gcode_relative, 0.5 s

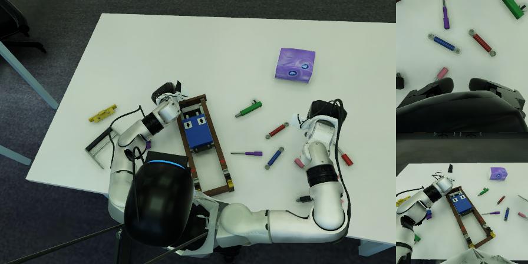R 313 -290 141, 0 29 -96, 100 -2 -1, 21, tips -28 72 128, -28 100 122, -56 44 53. L 413 121 40, 23 -45 -86, 89 45 0, 9, tips 21 75 120, 26 95 121, 53 40 49. Camera -98 -164 902, 42 21 -88, 20 -97 -14

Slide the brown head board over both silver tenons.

T1 G91 G1 X0.0 Y0.0 Z0.0 A0.0 B0.0 C0.0 S27.9
T2 G91 G1 X-8.4 Y-4.2 Z-0.1 A0.0 B0.0 C0.0 S0.0
